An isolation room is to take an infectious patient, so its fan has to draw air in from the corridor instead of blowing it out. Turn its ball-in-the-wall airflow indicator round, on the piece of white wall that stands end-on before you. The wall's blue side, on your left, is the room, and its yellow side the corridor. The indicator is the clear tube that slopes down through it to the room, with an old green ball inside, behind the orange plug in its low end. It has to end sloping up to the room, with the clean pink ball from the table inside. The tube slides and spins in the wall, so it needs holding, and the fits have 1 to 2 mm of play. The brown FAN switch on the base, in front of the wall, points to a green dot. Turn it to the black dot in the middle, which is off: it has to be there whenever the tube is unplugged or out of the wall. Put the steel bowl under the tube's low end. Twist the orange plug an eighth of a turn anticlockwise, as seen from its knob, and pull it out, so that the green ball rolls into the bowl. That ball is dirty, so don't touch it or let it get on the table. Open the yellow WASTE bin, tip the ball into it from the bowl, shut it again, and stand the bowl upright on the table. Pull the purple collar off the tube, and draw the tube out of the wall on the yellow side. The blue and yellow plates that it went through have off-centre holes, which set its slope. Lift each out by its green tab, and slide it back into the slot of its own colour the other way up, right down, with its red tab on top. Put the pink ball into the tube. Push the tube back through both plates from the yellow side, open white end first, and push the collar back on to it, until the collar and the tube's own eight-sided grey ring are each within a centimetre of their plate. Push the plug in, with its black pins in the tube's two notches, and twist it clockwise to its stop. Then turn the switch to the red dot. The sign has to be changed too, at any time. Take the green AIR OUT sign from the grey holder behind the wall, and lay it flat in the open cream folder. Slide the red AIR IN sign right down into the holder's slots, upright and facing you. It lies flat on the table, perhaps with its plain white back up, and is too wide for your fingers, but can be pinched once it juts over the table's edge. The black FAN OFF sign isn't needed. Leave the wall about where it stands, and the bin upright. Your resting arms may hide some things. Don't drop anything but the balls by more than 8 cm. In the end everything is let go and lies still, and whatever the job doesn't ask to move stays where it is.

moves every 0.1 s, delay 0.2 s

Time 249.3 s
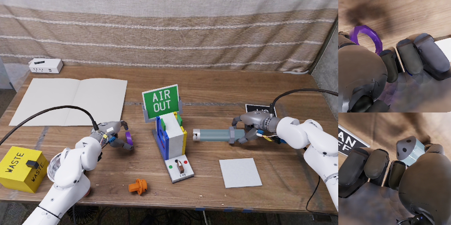C548 R571697393464593499497498400056e601631273 L461697387531595510465501594082e415646258

R500502499500501500505
R500502500
R500503500
R501502500
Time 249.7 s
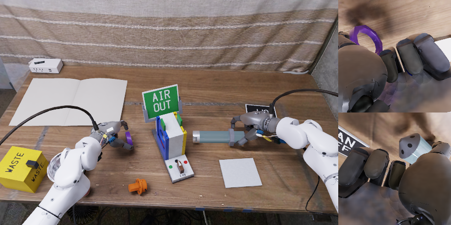C548 R570697393464593500497498400070e601631273 L461697387531595510465501594082e415646258

hold
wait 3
R508479500 L493479498
R516459500 L487459495
R515465503 L493454492503506504491
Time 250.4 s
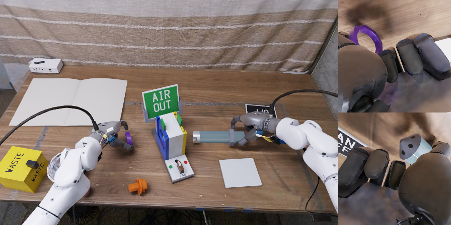C548 R571694393463593498497497400070e602630273 L461693386531595509466502594082e413645257

R509485502 L505462487504512507491
R502499499 L508479488502510506500
L509480489503510506492
L512476486504513508491
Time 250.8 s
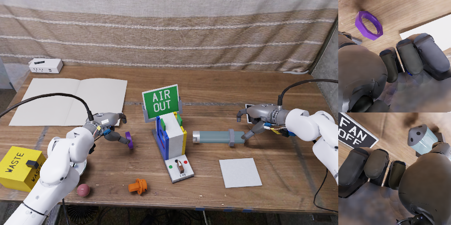C548 R574687394464593500496498400070e604628272 L462679382525596510478496597073e407642256

L510479489503510507500
L510479489503511507492
L513475485503514508491
L510479489503510506500
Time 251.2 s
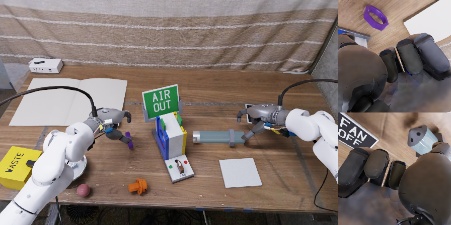C548 R574687393464593500496498400070e604628272 L466673378518598510492491599061e403640257

L510477490504510506492
L512475486504513508491
L510478490503511507500
L510478490503511507492e488486511
